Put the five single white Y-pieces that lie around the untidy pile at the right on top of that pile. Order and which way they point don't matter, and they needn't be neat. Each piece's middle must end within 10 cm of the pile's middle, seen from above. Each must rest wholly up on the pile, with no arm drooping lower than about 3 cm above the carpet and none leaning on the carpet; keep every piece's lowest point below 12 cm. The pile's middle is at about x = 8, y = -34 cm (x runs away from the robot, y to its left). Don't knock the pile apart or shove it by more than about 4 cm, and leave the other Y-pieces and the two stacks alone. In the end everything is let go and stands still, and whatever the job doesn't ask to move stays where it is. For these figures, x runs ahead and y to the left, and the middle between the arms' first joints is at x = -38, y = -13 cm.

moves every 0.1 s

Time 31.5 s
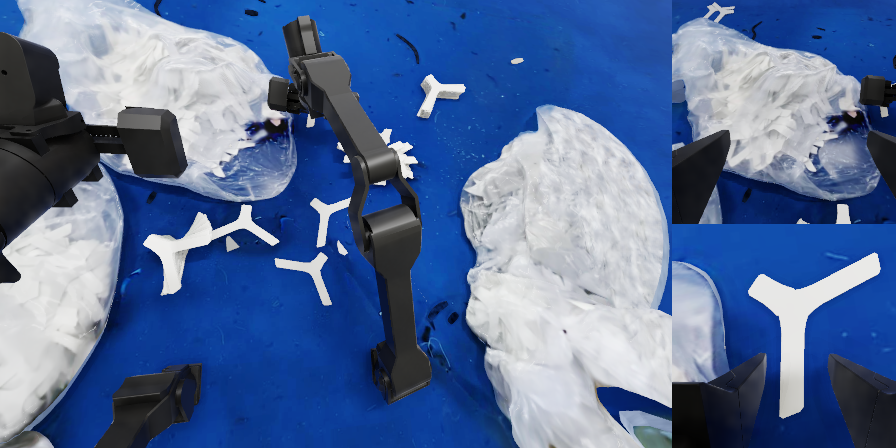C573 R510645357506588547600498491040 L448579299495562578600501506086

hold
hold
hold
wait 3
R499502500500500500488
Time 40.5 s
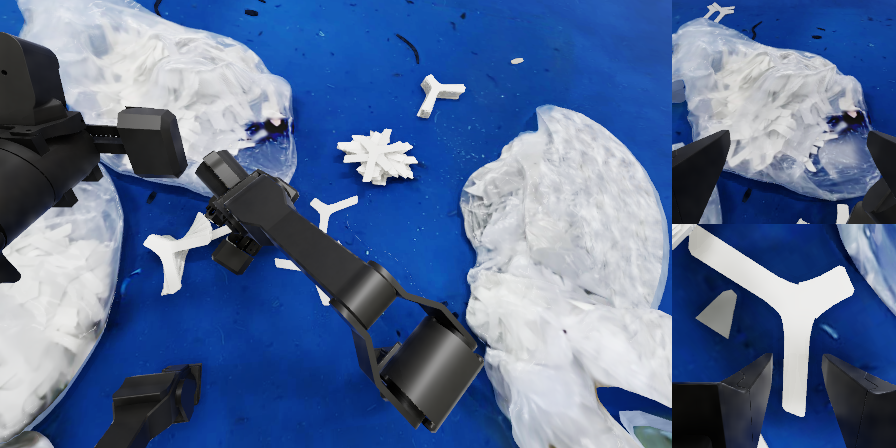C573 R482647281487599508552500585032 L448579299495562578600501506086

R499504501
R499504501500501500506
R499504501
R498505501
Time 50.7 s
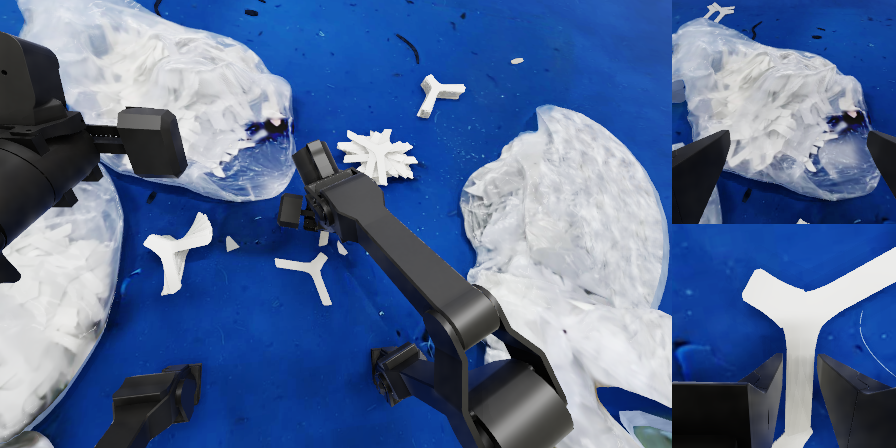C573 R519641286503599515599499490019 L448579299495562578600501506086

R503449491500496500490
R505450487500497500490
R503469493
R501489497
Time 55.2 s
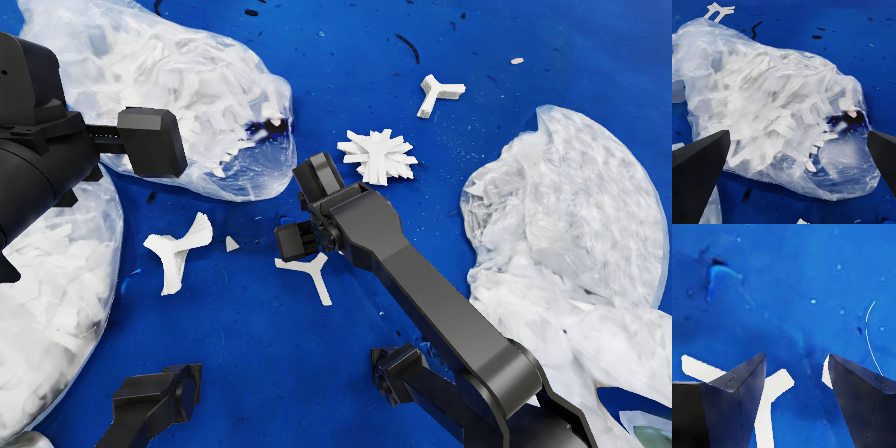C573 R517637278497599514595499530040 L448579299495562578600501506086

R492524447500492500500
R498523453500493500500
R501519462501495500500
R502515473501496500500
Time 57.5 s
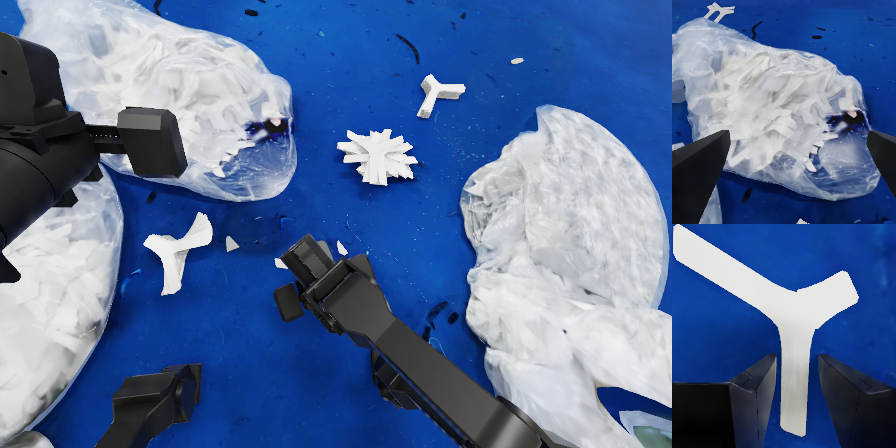C573 R516651255495599515592499540027 L448579299495562578600501506086

R500501499500501500473
R500500499500501500473
R501500499500500500481
R501501500500500500482
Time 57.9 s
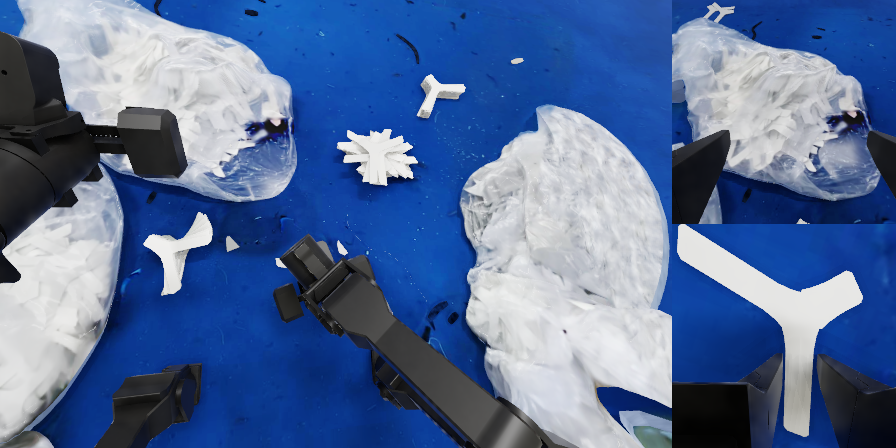C573 R516651255494599515592500539019 L448579299495562578600501506086

R501501499500500500482
R500490500
R500480499
R503466509500507500490
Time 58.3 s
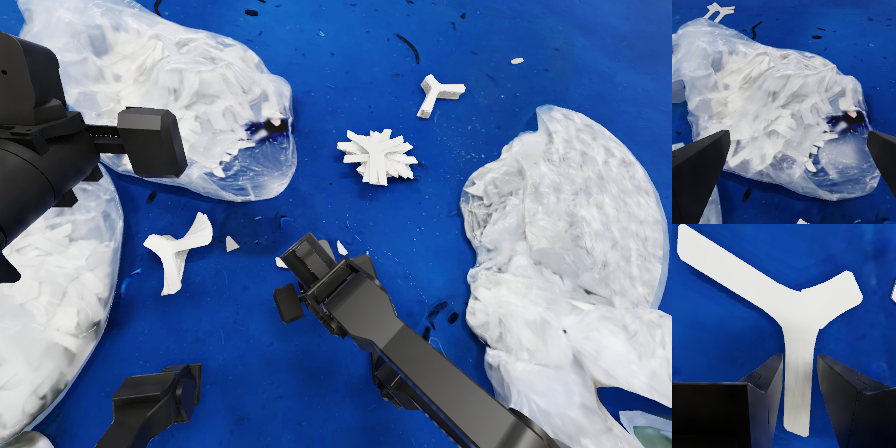C573 R517646255494599515592500538019 L448579299495562578600501506086

R508460515499514499490
R513456527500518500490
R516457533500518500490
R511474522501510500490
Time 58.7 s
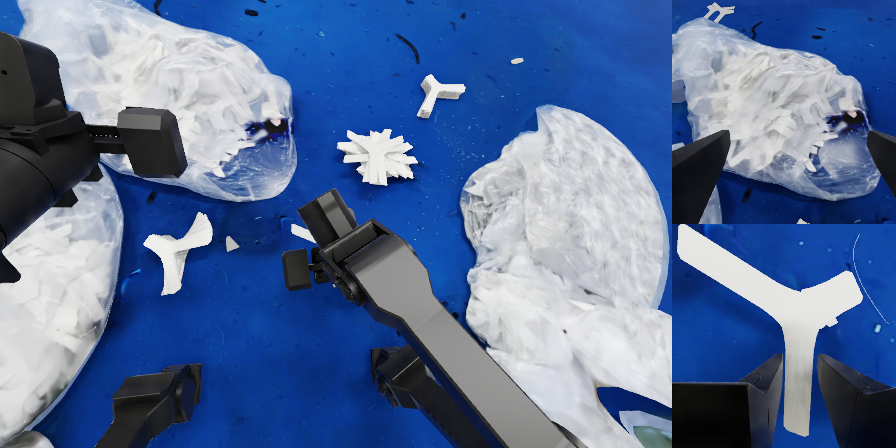C573 R521630265498599516599499516019 L448579299495562578600501506086

R503491507
R499502499
hold
hold
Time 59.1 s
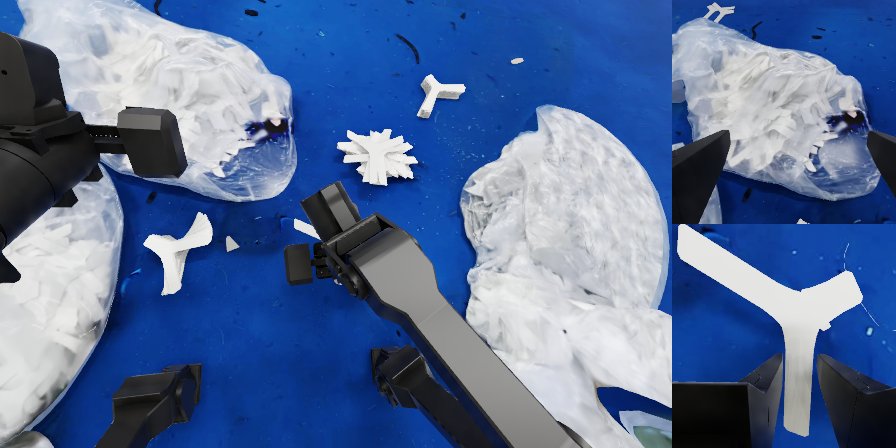C573 R522629266499599516599499516019 L448579299495562578600501506086

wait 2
R500498504500501500490
R501497516499503500490
R504495532500507500490
R508494548500510500490
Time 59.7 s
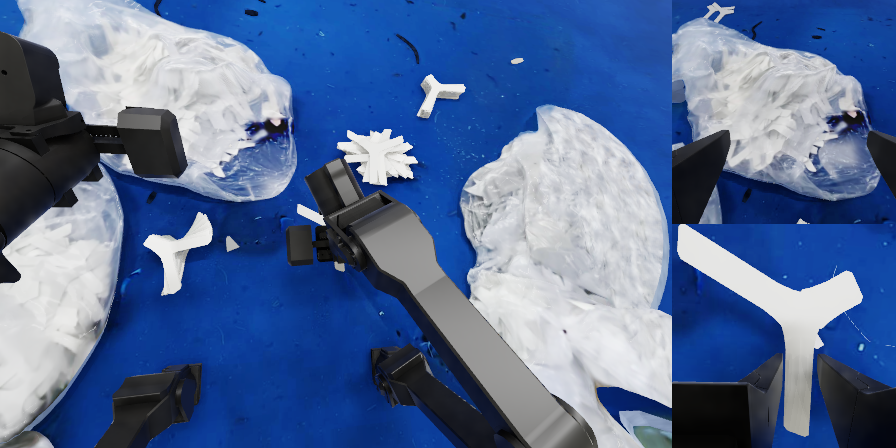C573 R522627275500599516600498509019 L448579299495562578600501506086

R514496559500512500490
R521500566500513500490
R530505568500514500490
R537509566500514500490
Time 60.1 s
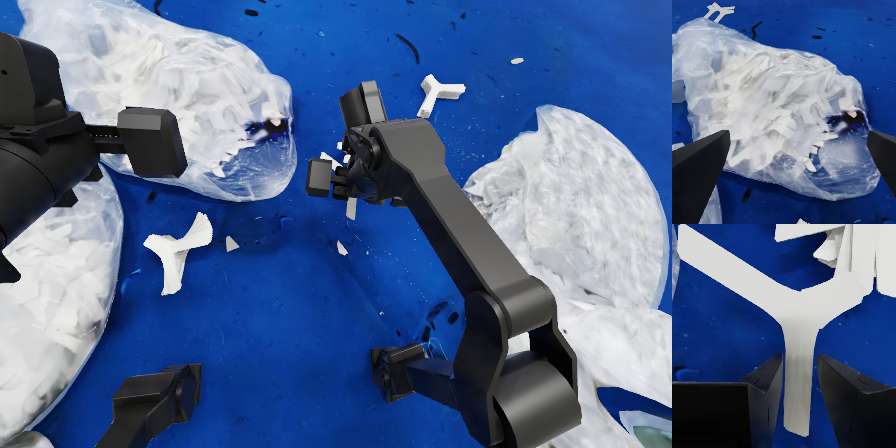C573 R532629301503599515600498490019 L448579299495562578600501506086

R541512560501513500490
R540515549500511500490
R533514535500508500490
R521509521500505500490
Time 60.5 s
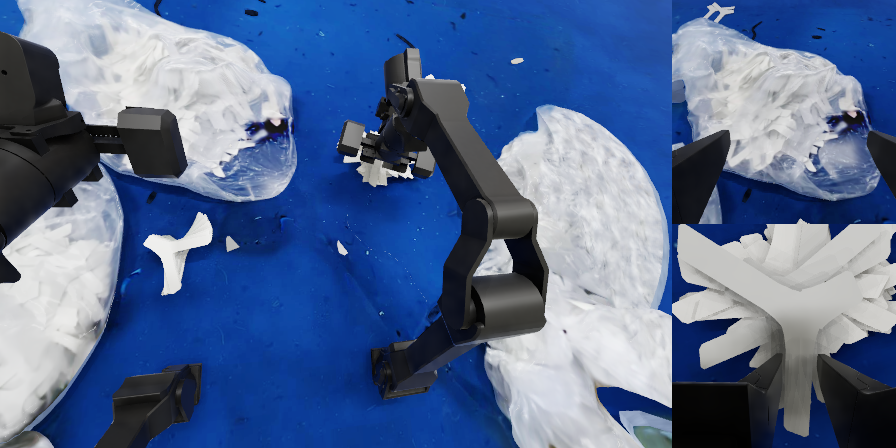C573 R546634319506599514597498476019 L448579299495562578600501506086

R509504508
hold
hold
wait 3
R499498500500500500523
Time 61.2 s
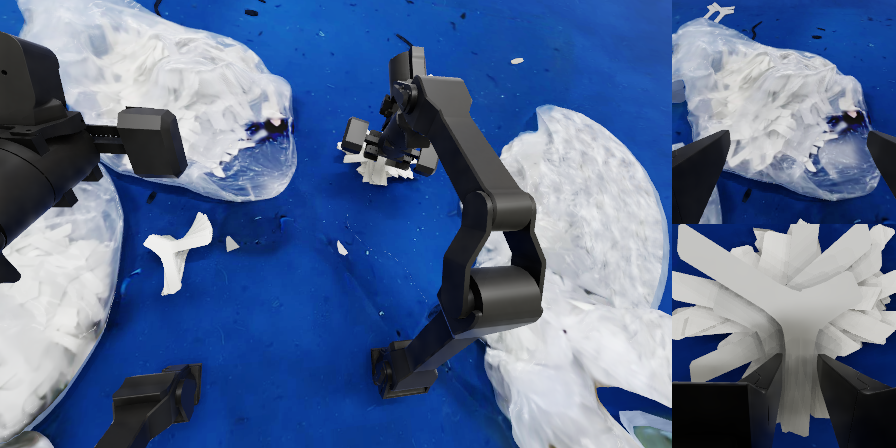C573 R547635320506599514597498475019 L448579299495562578600501506086

R500496500500500500523
R500487500500500500521
R500480500
R500469492
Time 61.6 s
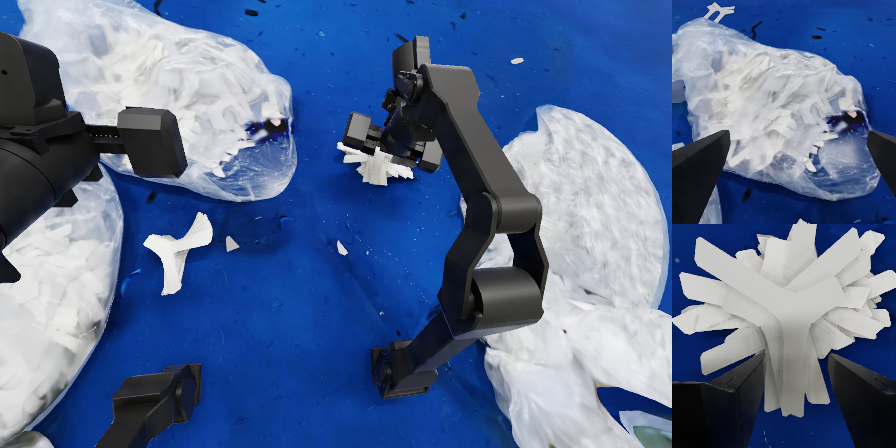C573 R547629320506599514597498475040 L448579299495562578600501506086

R500460483
R502457471
R502457464
R501475476
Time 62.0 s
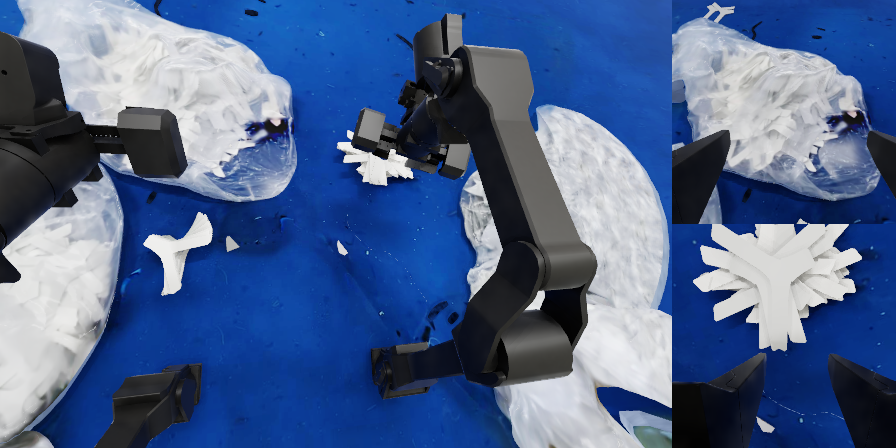C573 R547614310506599514597498476040 L448579299495562578600501506086

R500492492
hold
hold
hold
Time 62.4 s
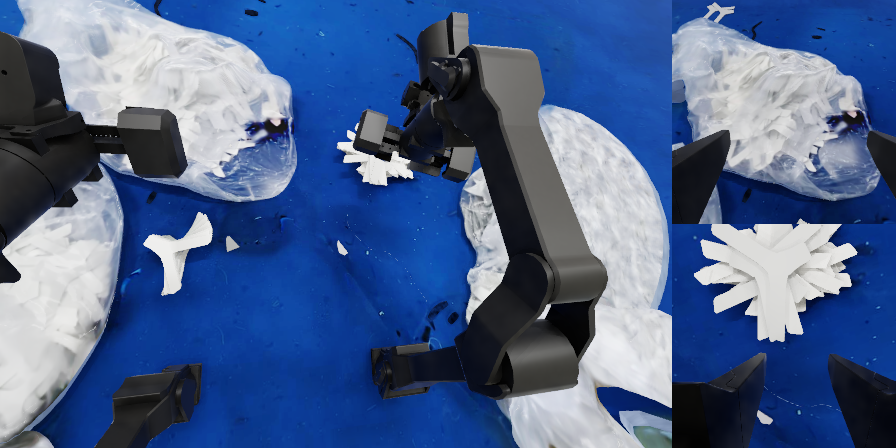C573 R548612308506599514597498476040 L448579299495562578600501506086

hold
hold
hold
hold
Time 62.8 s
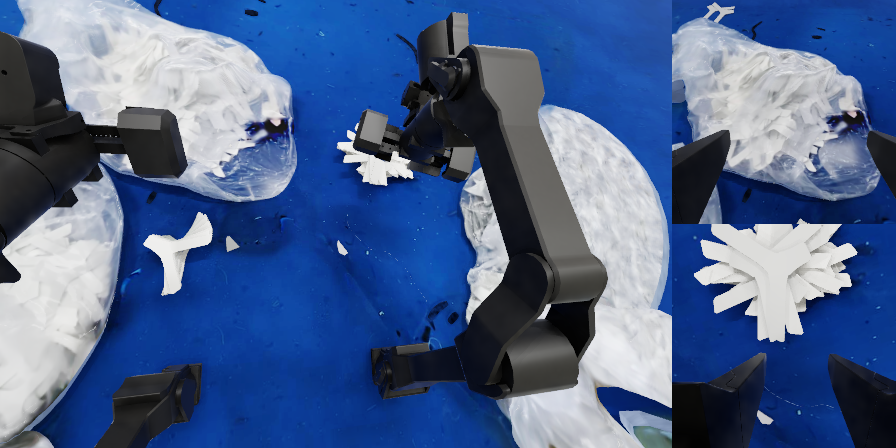C573 R548612308506599514597498476040 L448579299495562578600501506086

hold
hold
hold
hold
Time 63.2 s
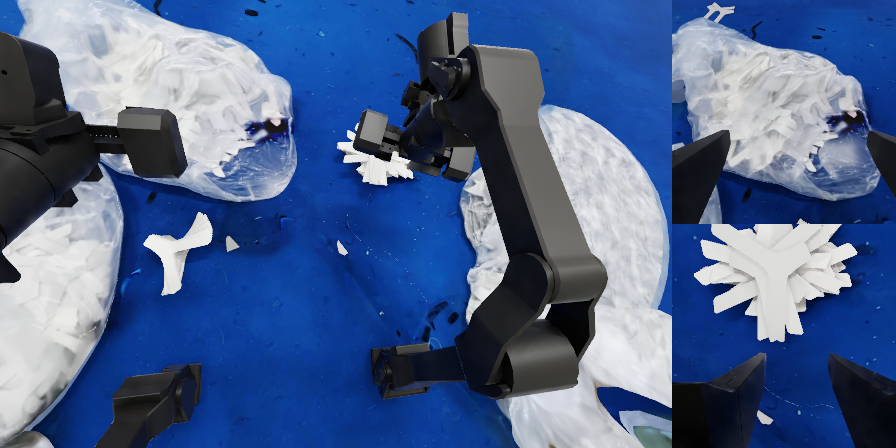C573 R548612308506599514597498476040 L448579299495562578600501506086

hold
hold
hold
hold
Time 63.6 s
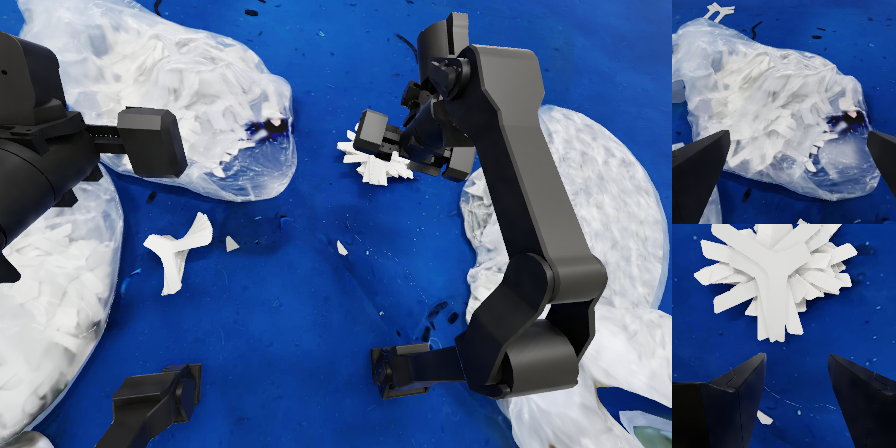C573 R548612308506599514597498476040 L448579299495562578600501506086

done
